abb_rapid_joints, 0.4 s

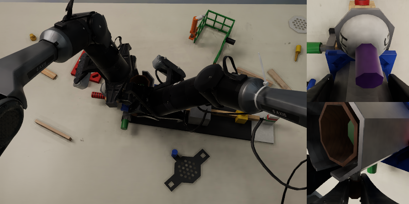R joints 39 105 -58 69 31 -9, 273 54 109, 12 69 -72, -12 -71 -70, 15. L joints -24 113 -83 -23 61 -93, 335 69 94, -6 -33 -94, 99 -17 -1, 66. Camera -4 23 705, 44 -2 -90, -1 -100 1
T_ROB_R: MoveAbsJ [39.0,105.3,-58.2,69.0,31.3,-8.5], vmax, fine, tool0;
T_ROB_R: g_MoveTo 14.5;
T_ROB_L: MoveAbsJ [-23.8,113.2,-82.6,-23.1,61.0,-92.6], vmax, fine, tool0;
T_ROB_L: g_MoveTo 65.7;

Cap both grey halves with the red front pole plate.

T_ROB_R: g_MoveTo 0.0;
T_ROB_L: MoveAbsJ [-23.9,112.8,-81.5,-23.1,59.9,-92.3], vmax, fine, tool0;
T_ROB_L: g_MoveTo 57.3;
